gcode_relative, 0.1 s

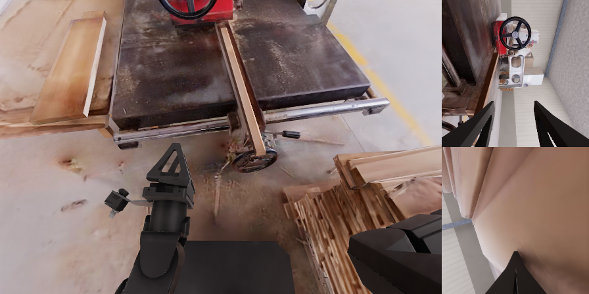R 279 -694 -26, -29 -76 -58, 26 53 -81, 0. L 390 106 154, 100 -3 5, -5 -1 100, 47. Base. Camera 218 25 481, 50 0 -87, 0 -100 0

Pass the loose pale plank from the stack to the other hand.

T1 G91 G1 X-4.7 Y-7.6 Z13.0 A-1.9 B-0.1 C-0.7 S0.0
T2 G91 G1 X0.0 Y0.0 Z0.0 A0.0 B0.0 C0.0 S47.9
